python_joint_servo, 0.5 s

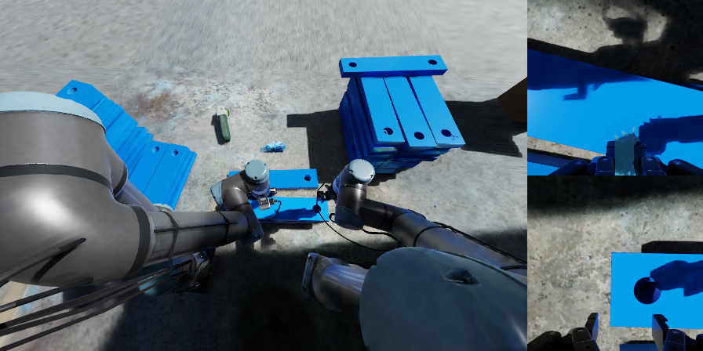R joints 78 -89 149 -150 -90 -16, 322 -240 192, 0 0 -100, -7 100 0, 56. L joints 33 -76 140 -154 -90 -75, 313 59 164, 0 0 -100, -30 95 0, 21. Camera 84 -10 968, 40 9 -91, 10 -99 -5
right.servo_j([1.359, -1.558, 2.604, -2.617, -1.576, -0.283])
right.gripper.move(0.056)
left.servo_j([0.568, -1.319, 2.440, -2.691, -1.572, -1.305])
left.gripper.move(0.021)

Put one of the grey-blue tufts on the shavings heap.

left.servo_j([0.743, -1.044, 2.026, -2.551, -1.571, -1.123])
left.gripper.move(0.011)
